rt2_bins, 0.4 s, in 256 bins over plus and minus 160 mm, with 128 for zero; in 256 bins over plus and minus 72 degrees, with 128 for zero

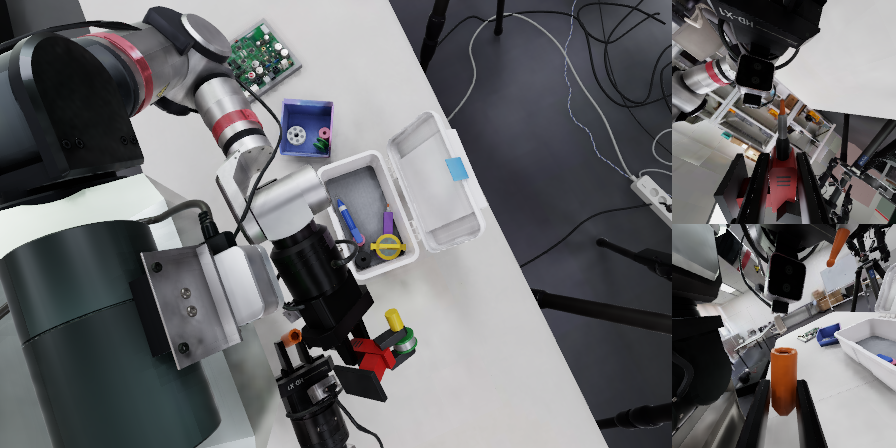R 63 -84 184, 5 100 8, 89 -1 -46, 24. L 173 -120 316, 7 -92 -38, 75 30 -59, 26. Camera 182 -23 918, 6 14 -99, 91 -40 0

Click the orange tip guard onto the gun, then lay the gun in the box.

0 146 119 154 147 156 101 255 128 128 128 128 128 128 255
